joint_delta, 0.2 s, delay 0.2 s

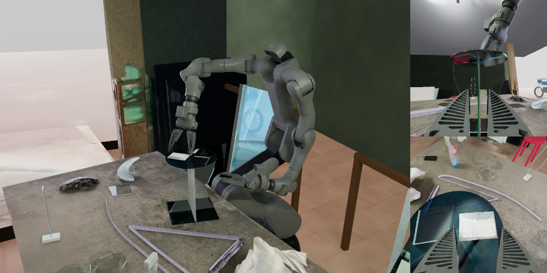R joints 19 -12 -86 -77 120 -58 -37, 580 166 308, 35 36 -87, 72 -69 0, 98. L joints 94 -8 -14 -51 -18 -79 -39, 378 225 164, 96 -9 27, -9 -100 -1, 39. Camera 1006 1690 959, -32 -88 -34, -94 34 0

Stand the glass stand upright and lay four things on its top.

R509500504502512493495501 L500500500500500500500501
